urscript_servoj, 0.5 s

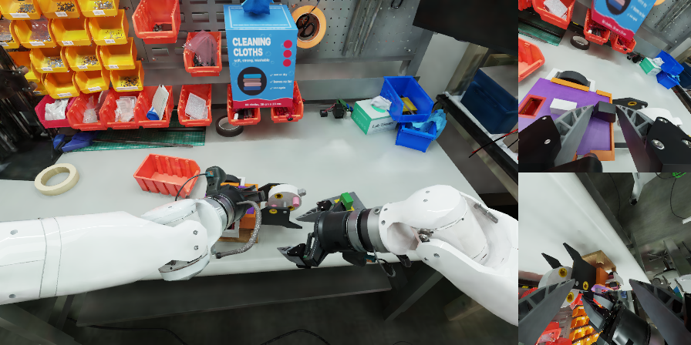R joints -50 -15 58 -130 -100 -57 -8, 410 -88 136, 45 57 -68, -78 62 1, 84. L joints 142 53 -137 -119 -155 -16 30, 527 -2 128, 72 -40 -57, -17 -90 41, 33. Camera 96 17 658, 68 -8 -73, -12 -99 0
servoj([-0.8682, -0.2681, 1.0137, -2.2673, -1.7427, -0.9945, -0.1312]) # right
rq_move(0) # right
servoj([2.4708, 0.9243, -2.3891, -2.0852, -2.7024, -0.2853, 0.5182]) # left
rq_move(156) # left

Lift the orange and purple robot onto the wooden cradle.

servoj([2.4764, 0.9241, -2.3827, -2.0813, -2.6959, -0.2883, 0.5149]) # left
rq_move(255) # left
